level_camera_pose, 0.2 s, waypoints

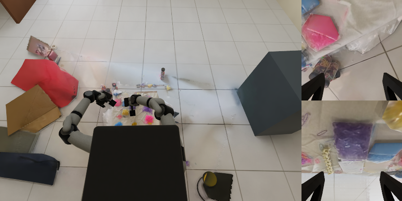R -139 1122 664, -7 89 45, -99 -1 -12, 67. L -331 1089 640, 7 99 13, -50 15 -85, 68. Camera 1420, 1 85 52, 100 -1 0
R465781416493589545401499488067 L417772410507599513450515415068

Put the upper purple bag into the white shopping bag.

R465783417493589545401499486067 L417772410508599513450515415069
